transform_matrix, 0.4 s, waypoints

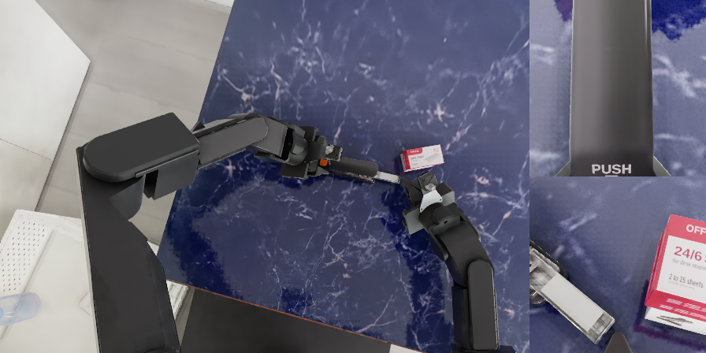R 417 -123 32, 59 48 -65, 64 -77 1, 0. L 422 47 22, 1 -70 -72, -100 -1 -1, 32. Camera 227 126 1111, 13 3 -99, 24 -97 0
right matrix: 0.495 0.639 0.589 0.417 0.417 -0.769 0.484 -0.123 0.762 0.006 -0.647 0.032; gripper: 0.000
left matrix: 0.006 -1.000 0.013 0.422 -0.716 -0.013 -0.698 0.047 0.698 -0.005 -0.716 0.022; gripper: 0.032

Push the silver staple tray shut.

right matrix: 0.499 0.636 0.588 0.417 0.414 -0.771 0.483 -0.079 0.761 0.002 -0.649 0.031
left gripper: 0.000
